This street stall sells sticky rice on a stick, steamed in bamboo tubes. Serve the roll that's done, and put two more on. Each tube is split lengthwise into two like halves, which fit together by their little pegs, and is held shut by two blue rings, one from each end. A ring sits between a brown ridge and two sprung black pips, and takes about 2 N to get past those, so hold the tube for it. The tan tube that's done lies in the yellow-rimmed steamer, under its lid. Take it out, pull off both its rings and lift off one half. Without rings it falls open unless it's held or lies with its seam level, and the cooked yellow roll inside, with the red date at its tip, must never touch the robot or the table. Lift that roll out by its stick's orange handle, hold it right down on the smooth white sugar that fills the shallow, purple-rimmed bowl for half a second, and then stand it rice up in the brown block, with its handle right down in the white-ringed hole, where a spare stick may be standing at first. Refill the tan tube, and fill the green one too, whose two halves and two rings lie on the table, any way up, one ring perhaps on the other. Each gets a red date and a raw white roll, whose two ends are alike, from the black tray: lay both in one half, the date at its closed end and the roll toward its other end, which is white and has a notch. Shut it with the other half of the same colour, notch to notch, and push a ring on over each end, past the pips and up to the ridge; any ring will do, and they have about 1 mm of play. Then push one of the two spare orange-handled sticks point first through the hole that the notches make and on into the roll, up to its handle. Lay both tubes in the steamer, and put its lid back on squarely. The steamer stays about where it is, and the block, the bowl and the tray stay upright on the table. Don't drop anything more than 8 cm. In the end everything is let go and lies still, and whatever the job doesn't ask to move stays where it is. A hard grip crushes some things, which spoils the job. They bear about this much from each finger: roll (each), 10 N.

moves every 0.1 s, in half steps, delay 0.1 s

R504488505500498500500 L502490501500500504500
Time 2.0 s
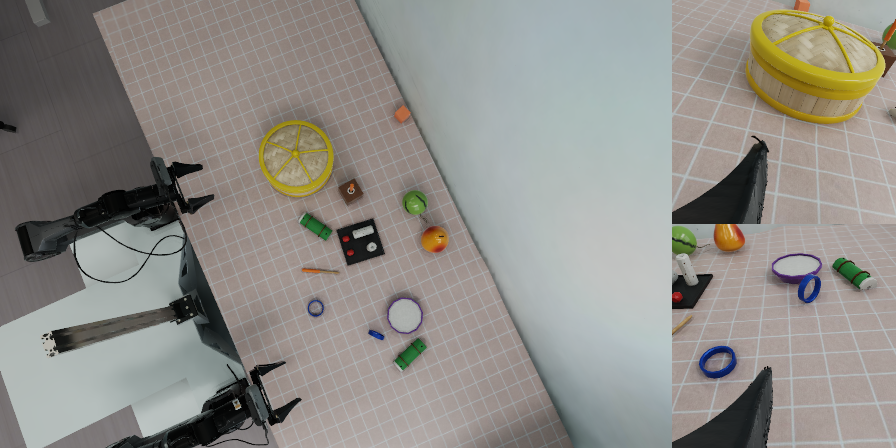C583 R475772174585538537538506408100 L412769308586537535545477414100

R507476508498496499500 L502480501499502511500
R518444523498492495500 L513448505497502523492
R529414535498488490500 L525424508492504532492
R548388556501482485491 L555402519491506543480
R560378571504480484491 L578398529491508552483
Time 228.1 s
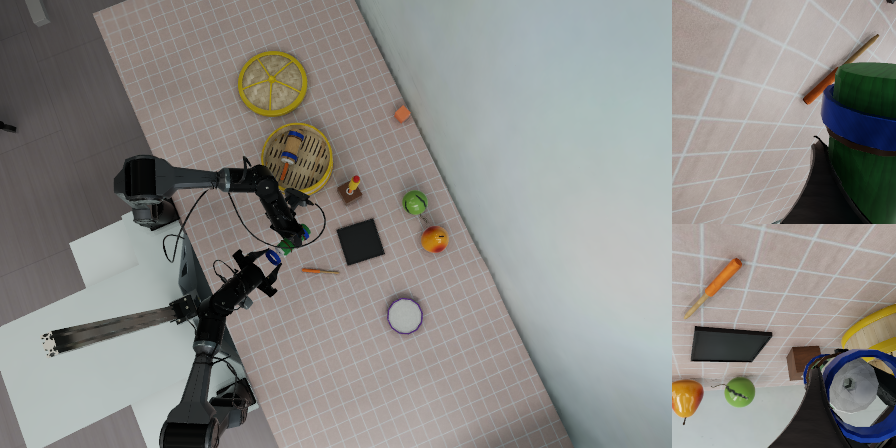C583 R460768256543574553432487573048 L474775266526576441569443456038

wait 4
R502502501
R504502502
R508502506
R512504508
R511504510
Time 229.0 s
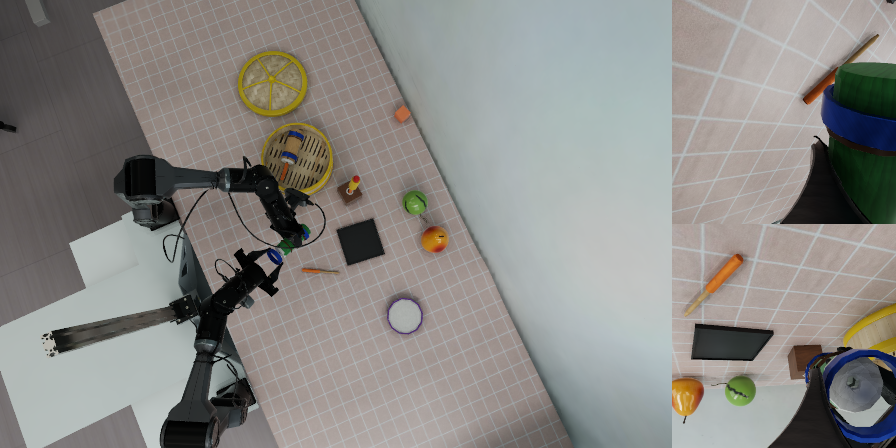C583 R461768257543574552433488573048 L474775266526576441569443456038

R508506511
R505504512
R503504511
R503502508
R502500505
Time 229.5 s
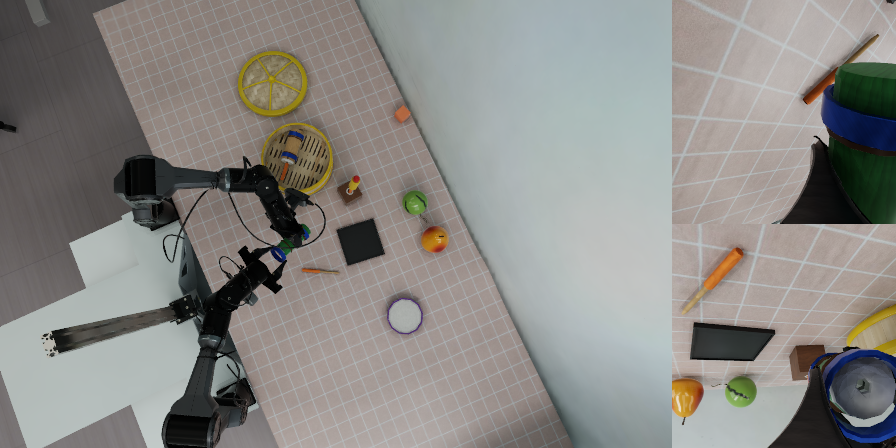C583 R463770258543574552433488573048 L474775266526576441569443456038

R500500504
R498500504
R496502503
R495504502
R495508502
R493512501
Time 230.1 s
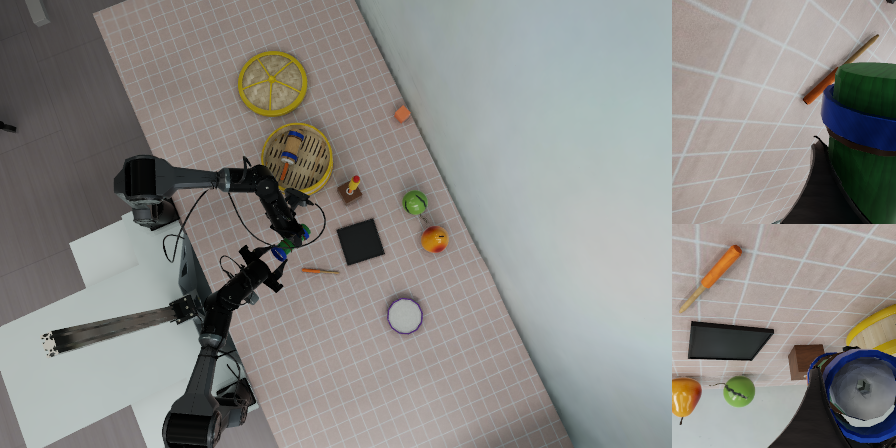C583 R464770259543573552432489573048 L474775266526576441569443456038

R493516501502500501500
R496518500504502500500
R501516503505502498500
R504512506507502495500
R512512508508502493500
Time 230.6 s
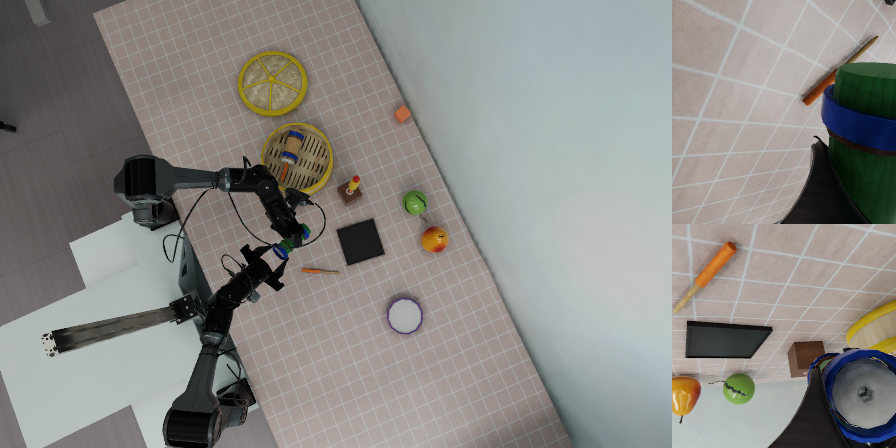C583 R465771260545570555433487573048 L475775267527576441569442456038

R515512510508504493500
R515512510508504493500
R517512511509504491500
R513510509508502493500
R509508505505502496500
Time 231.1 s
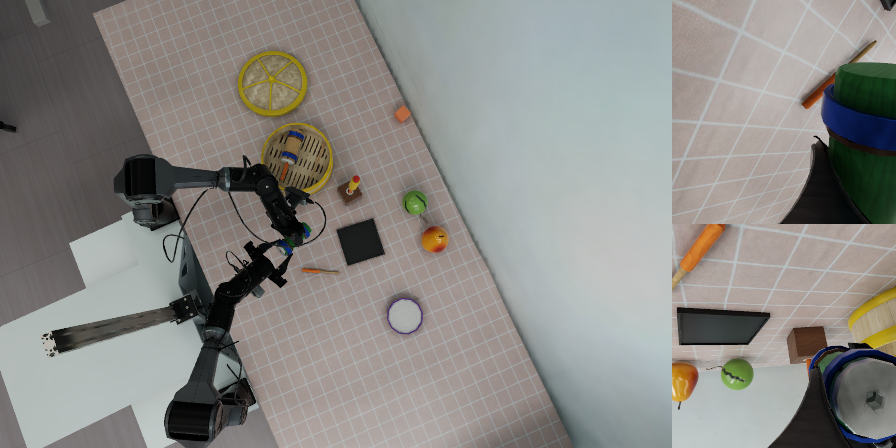C583 R468772264551563558433487573048 L475775267527576441569442457038

R504506500
R501506498 L498500495
R501506498 L498500495
R499506497 L498500495
R499506497 L498500495
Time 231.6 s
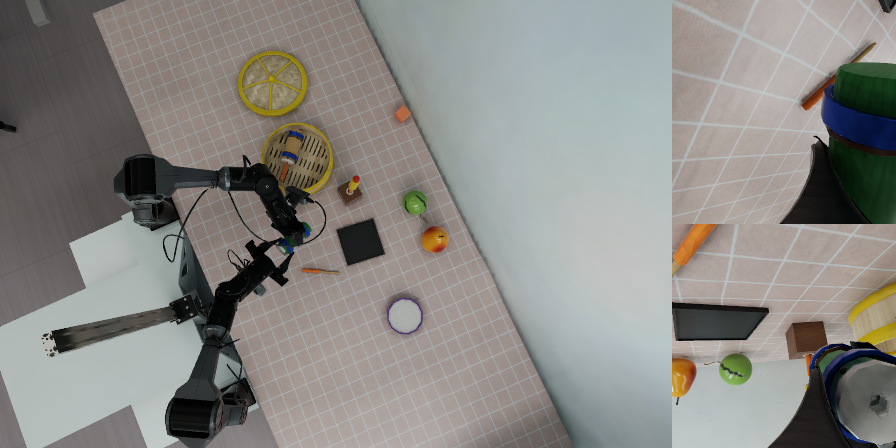C583 R468772264551562559432487573048 L475775268527576442569442457038

R499506497 L498500495
R499506497 L498500495
R501504498 L498500495
R501504498 L498500495
hold
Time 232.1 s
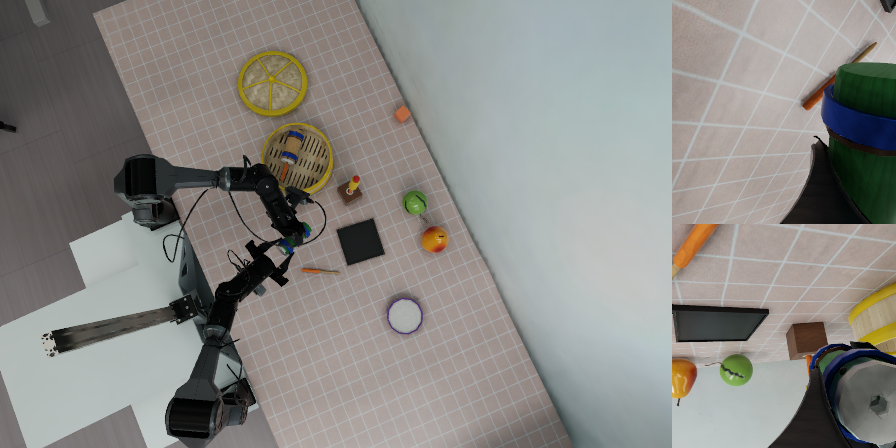C583 R468772264551563559433486573048 L475775268527577442570443457038

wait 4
R500502500500500500516
R500502500500500500516
R500500500500500500510
R498494499 L510500516503494499500
R498494499 L509500518503494499500
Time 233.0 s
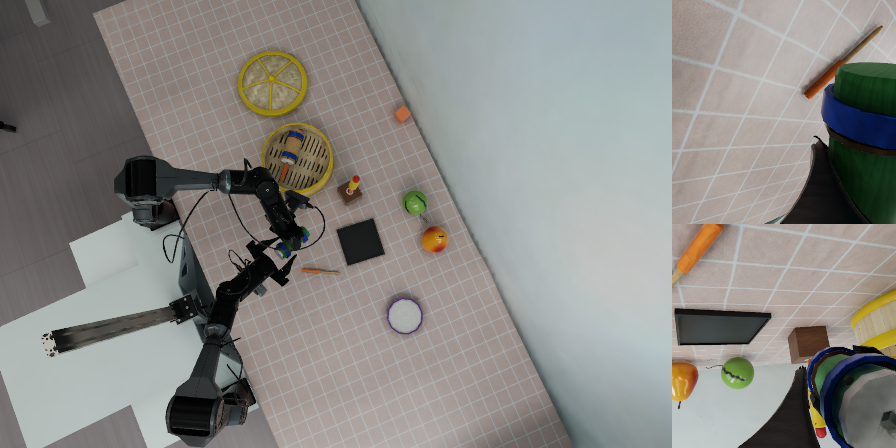C583 R468774264551563558433487573063 L473775265524576440569443455038

R498494499 L510500516
R494488495 L507500513
R489484490 L508500511
R478470477 L505500507
R469462464502504501500 L504500505
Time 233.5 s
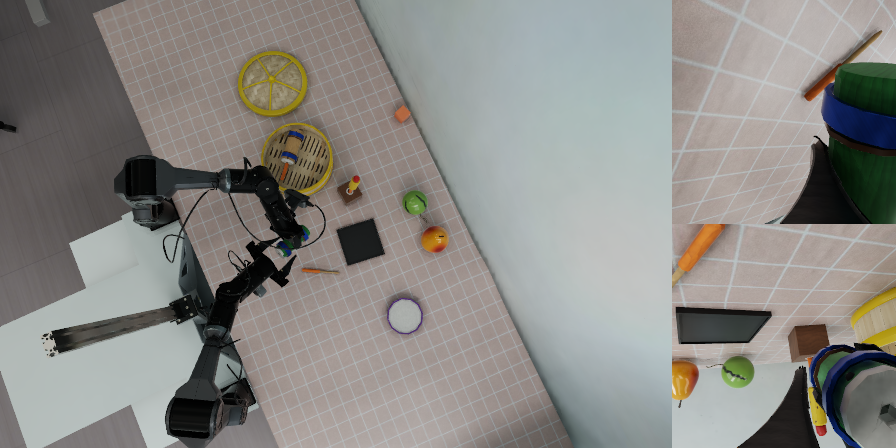C583 R468772263551563559433486573063 L474775266525576440570443456038

R473464461506514510500 L499492511505500496500
R481474463511526517500 L495484518505502494500
R498492474519542528500 L488460541511500488500
R509504482526554538500 L481440558515496480500
R515512488534564544496 L471418579522492475500
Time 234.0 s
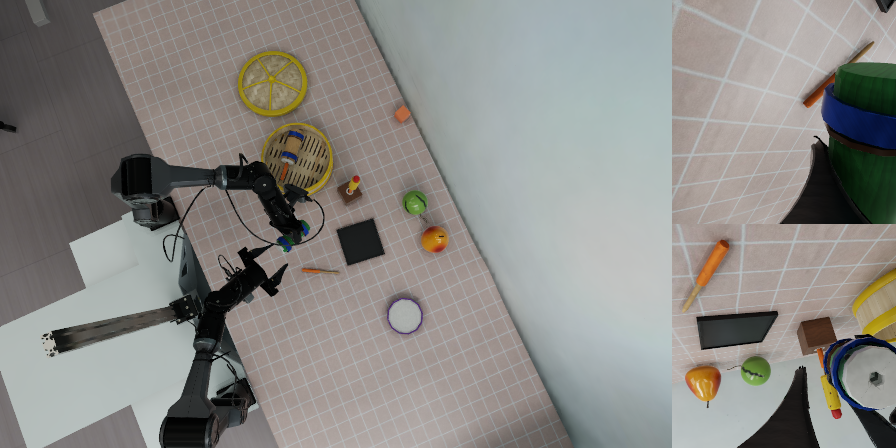C583 R464768257552564556445475580063 L474771270529578444568442455038

R518516491539570547500 L461408593528492472500
R519520494541576548493 L455410592530490473500
R522520493541578548495 L453418586529490474500
R522520491542580546493 L460444560522494484500
R522520491542580544494 L469466538516498490500
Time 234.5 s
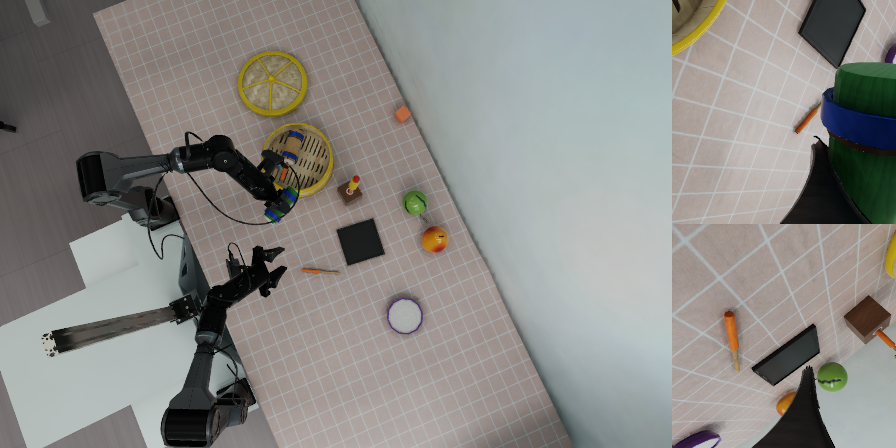C583 R467772256557568546505441581053 L467750291551578463560438449038

R522520491543582543492 L480488517508502497500
R521520490544582541495 L487500504
R521522490545584539493 L490504497
R519522489544584536495 L491504495
R520522488545584534493 L491504495
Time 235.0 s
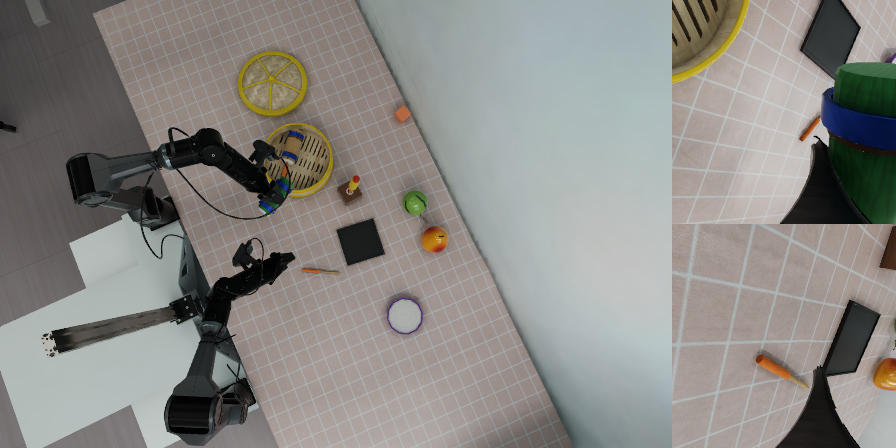C583 R471777254560572535559431542042 L466748293552578466559438448038

R520522488545586534495 L491504495
R519520489544586532493 L493504496
R517520489545586530495 L495502497
R515522488544586527493
R516522486545588526495
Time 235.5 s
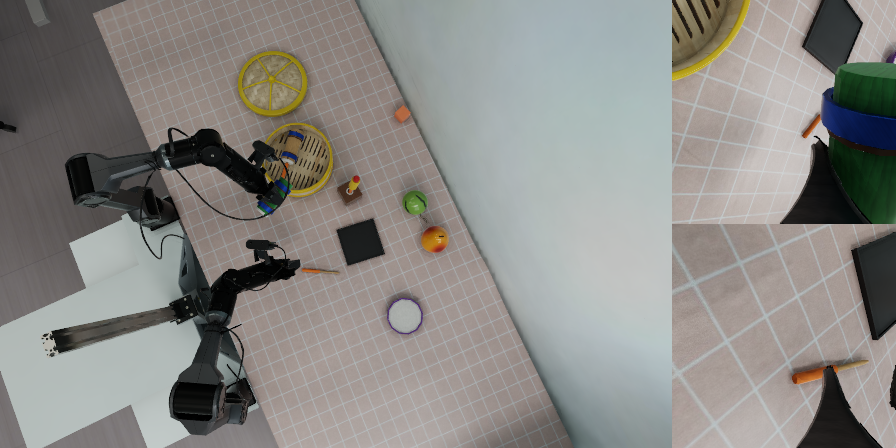C583 R475782252561576523579443479031 L465749293551579466558439447038

R516522486544588523500
R516522486544588520500
R515522488545590518500
R514522487544590516500
R513522484544590516500
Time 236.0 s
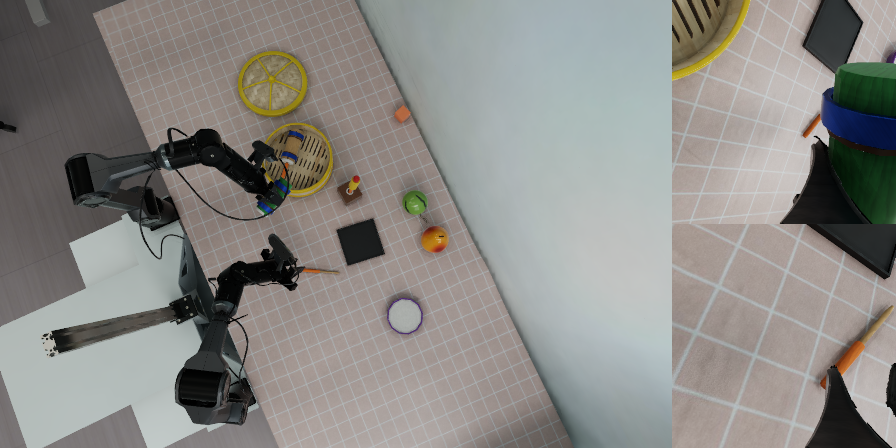C583 R477787250560579510554469422029 L465749293551579466558439447038

R513522484543588513500
R512520486539584511500
R509520487534578508500
R506514488524558506500
R505510489516542504500
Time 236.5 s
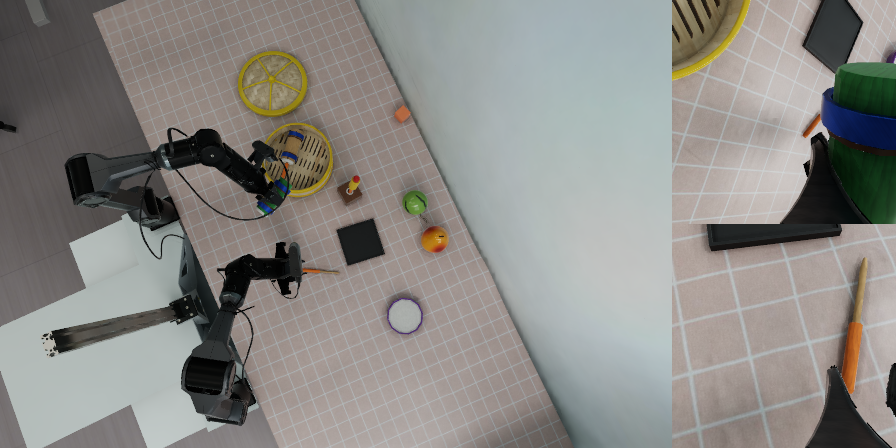C583 R479791248558582500506496400029 L465749293551579466558439447038

R502504492508524502500
R501500494502514501500
R501500494500508500500
R500500496
R500500496
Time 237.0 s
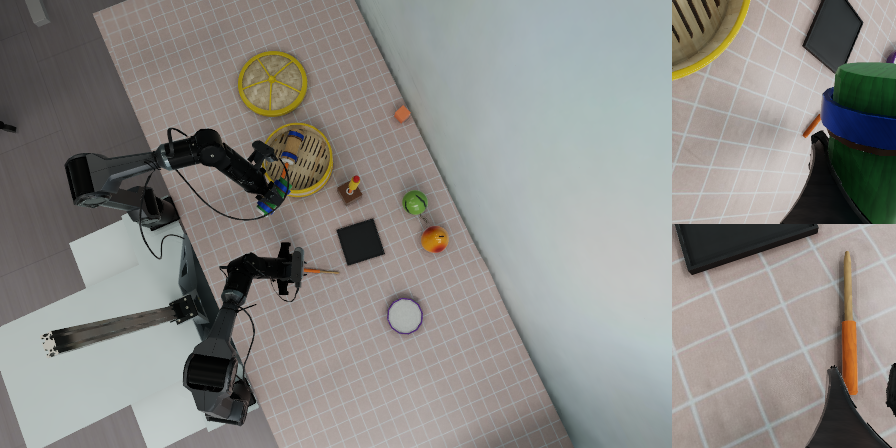C583 R479792247557582499497500400029 L465749293551579466558439447038

R500500496
R500500496
hold
hold
hold
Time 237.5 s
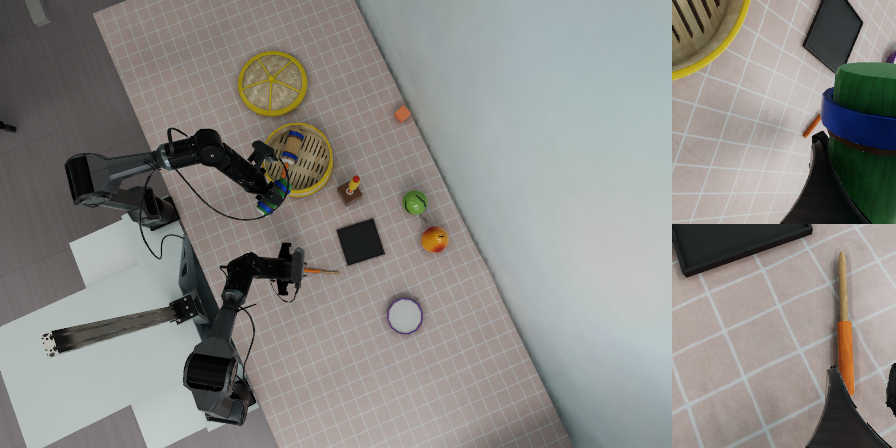C583 R479792247557582497495499400029 L465749293551579466558439447038

hold
R506510501 L508502488498504499490
R514518503500502500500 L516506477497508501490
R526534502500506500500 L535514449496520500490
R535546502503508499500 L554524422491532500490
R535546502 L564530402488538501490
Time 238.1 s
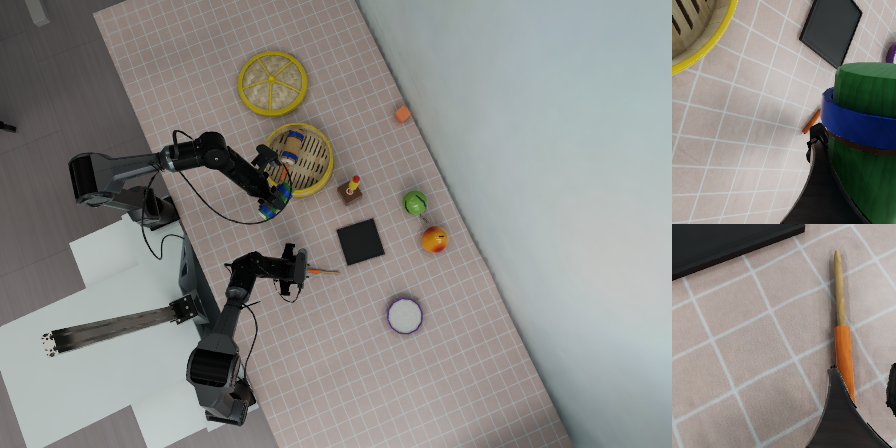C583 R482797245556582493490498400029 L468751287548579461554439442037

R531540505 L566534392487540500490
R522528505 L551526414489532499490
R513520505 L537518436492524498490
R508512502 L521506464494512499490
R504506502 L513500480496506498490
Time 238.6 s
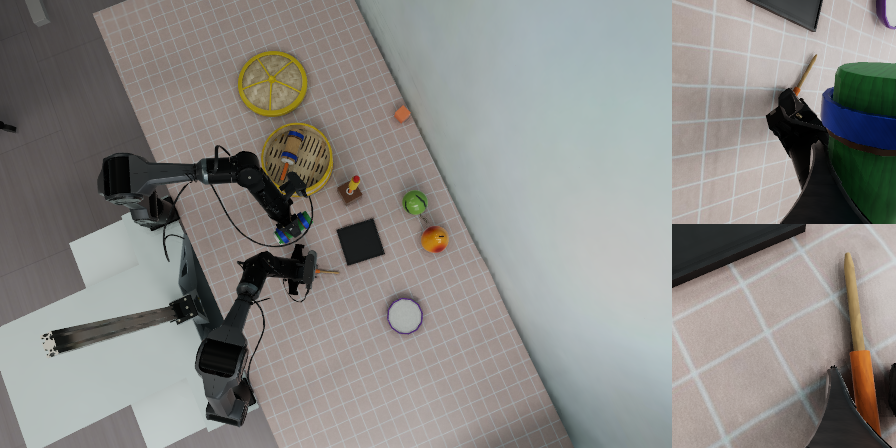C583 R487802246557582493488500401029 L477757272538577448541436435037

R502506501 L509498487
R502506501 L509498491
R502506501500494500472 L507498490
R500506500500496500472 L507498490
R499506502499498502486 L506498492
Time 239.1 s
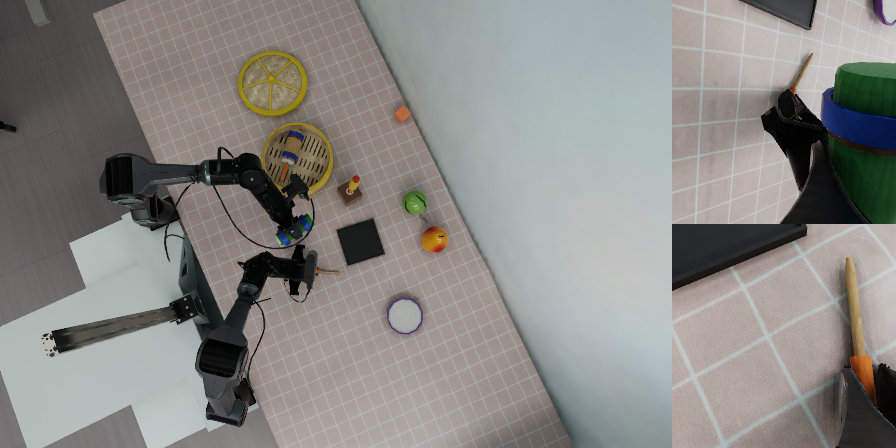C583 R487802246557582493490499401012 L477757271538576448540435435037

R497504501499498502492 L505498496
R497504501499498502492
R497504501499498502492
R497496501
R497488501
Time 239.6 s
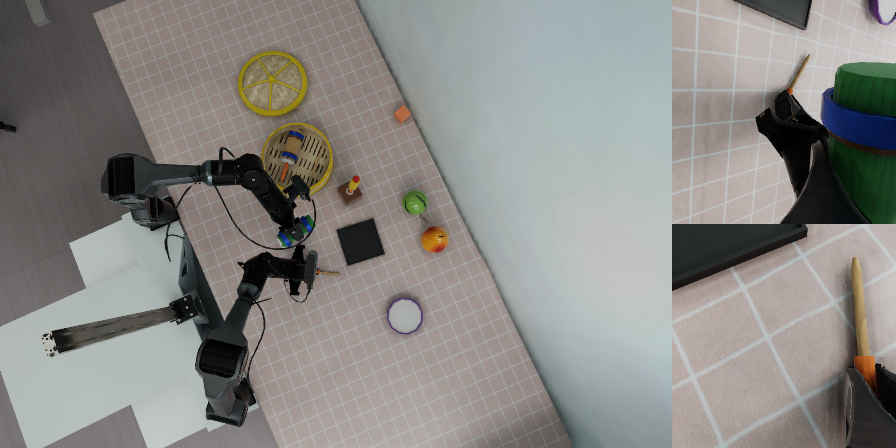C583 R487802246558582494490499400009 L478756271538576447540435436037

R496464498
R496442495
R489422478
R485408459500500500492
R469408428502494501492
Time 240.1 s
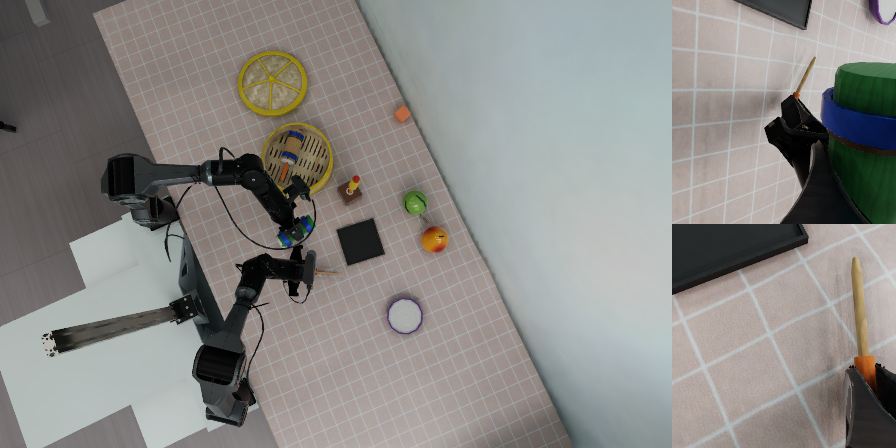C583 R486794244556583496493500400009 L478756271538576447540435436037

R455414407504490502492
R436410397515482501492
R420404403528472503492
R402398427542458501492
R392396451553448502492
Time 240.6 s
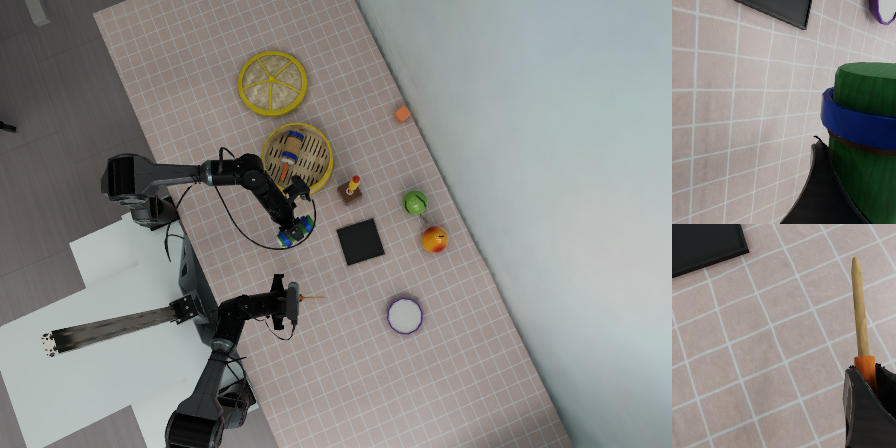C583 R473776224554583514508512401009 L478756271538576447540435436037

R384402499554442505492
R379408539551438506492
R387424584538446506492
R398436612527452505492
R424452621517466502492
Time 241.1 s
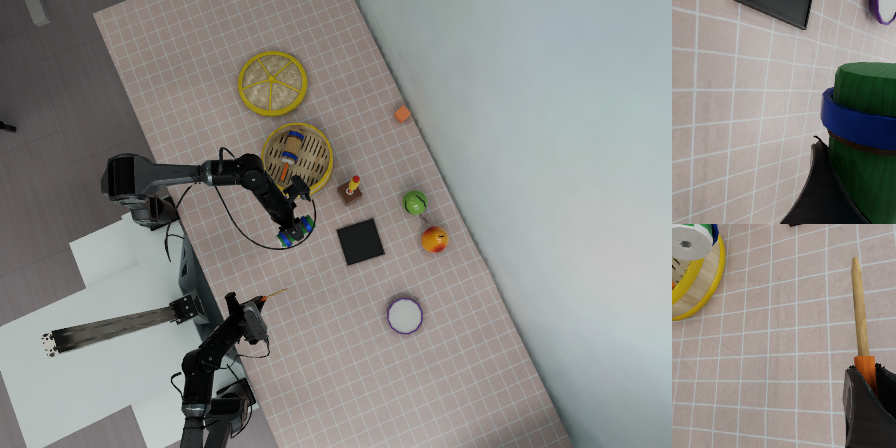C583 R452762230538575554540540417009 L478756271538576447540435436037

R444468622511476501492
R480480595506488501492
R506484571504494500492
R518484543
R522484527
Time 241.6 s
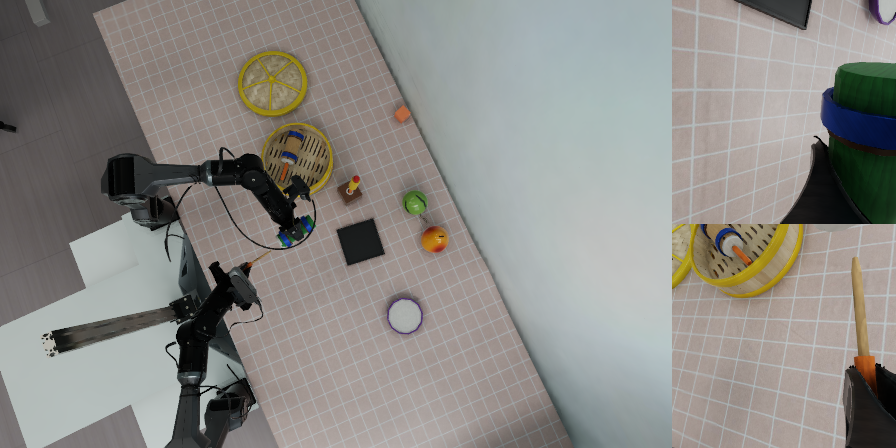C583 R446759251529573563550544426009 L478756271538576447540435436037

R512484515
R504482509
R501482507
R501482507
R502484505
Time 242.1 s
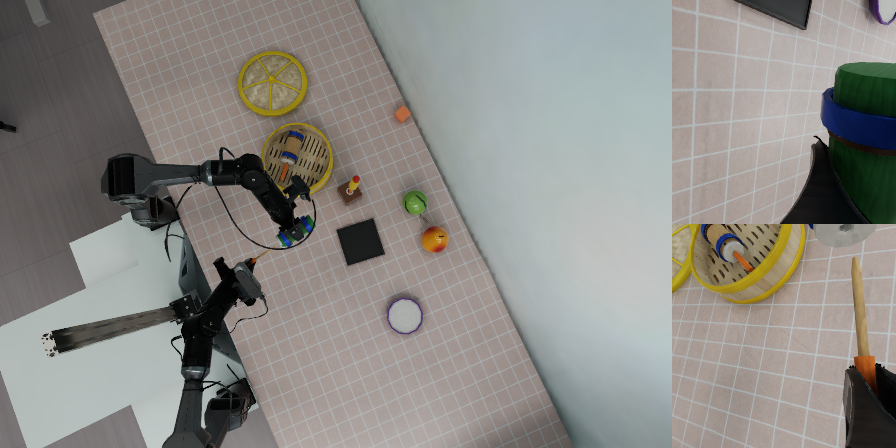C583 R447759252529573563550544426009 L478756271538576447540435436037

R500484504
R501486503
R501490503
R500494500
hold
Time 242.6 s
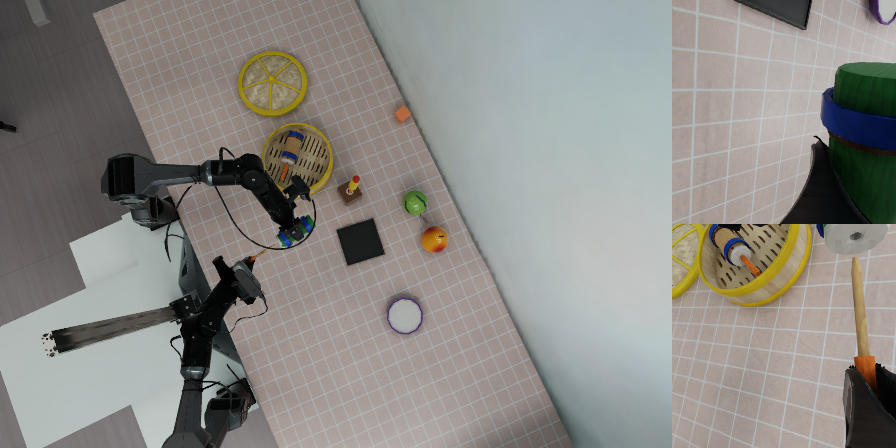C583 R447757253528571564551546427009 L478756271538576447540435436037

R502500496
hold
hold
hold
hold
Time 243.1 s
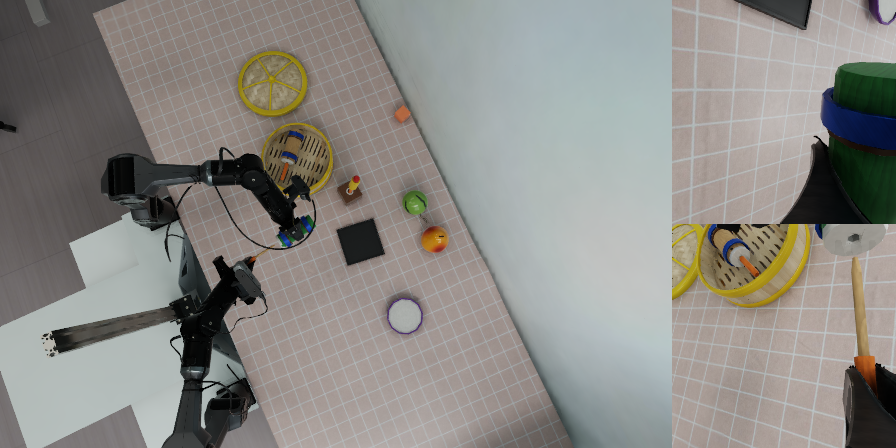C583 R448757253529572563550545426009 L478756271538576447540435436037

hold
R500500500
R502500501
R505500503
R509498505
R512498506
R511498510
R509500509
R504502509
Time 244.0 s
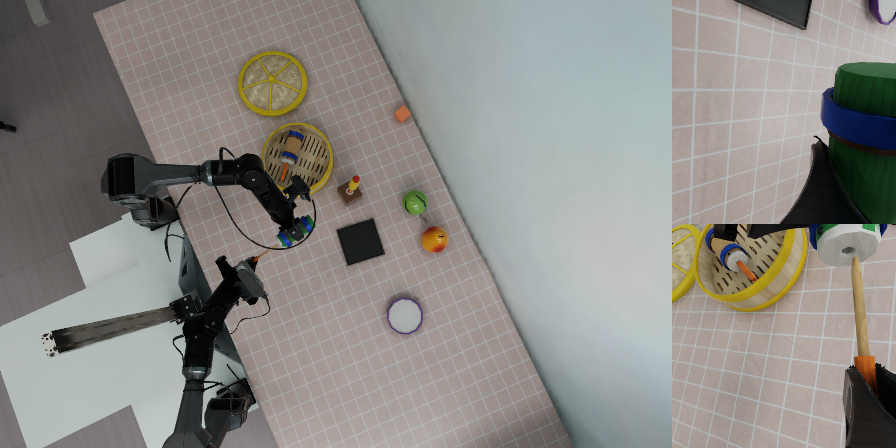C583 R450757253529572563550545426009 L478756271538576447540435436037

R503504508
R500504509
R500502509
R499502511
R503504513
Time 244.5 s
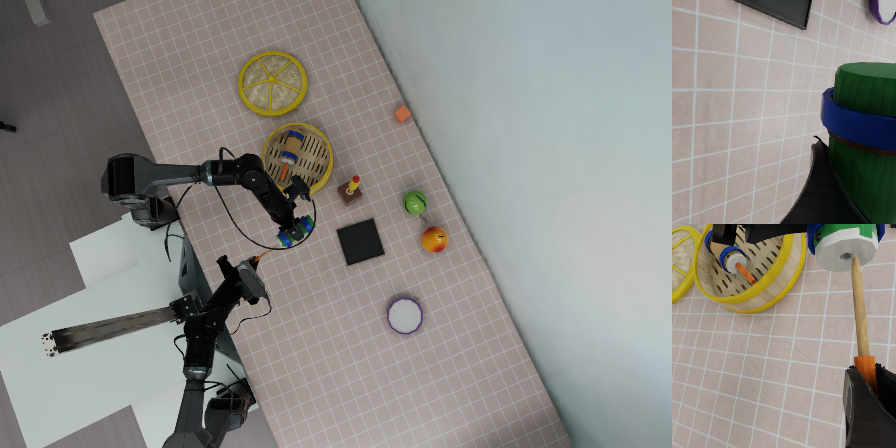C583 R450757253529572563550545426009 L478756271538576447540435436037

R505502512
R506502510
R509500509
R511500510
R511500513
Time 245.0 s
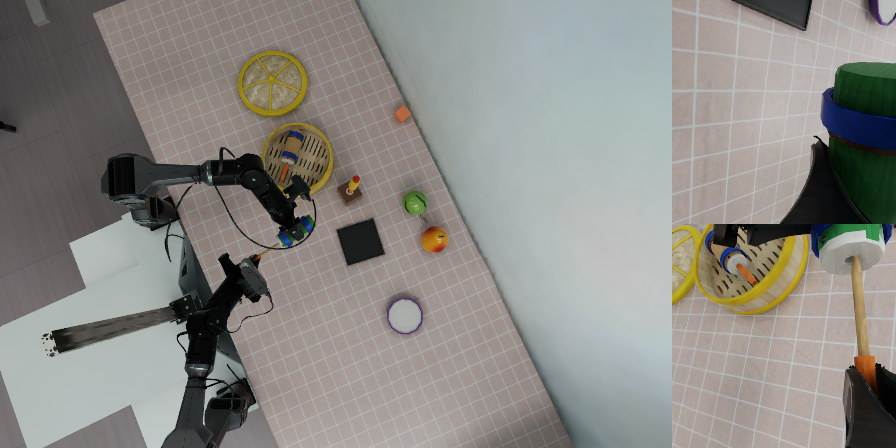C583 R451757255529572563550545426009 L479756271539576447540435436037

R512500511 L497500496
R511500510 L496502495
R509500509 L495500493
R507500508 L493500492
R506498505 L495500497
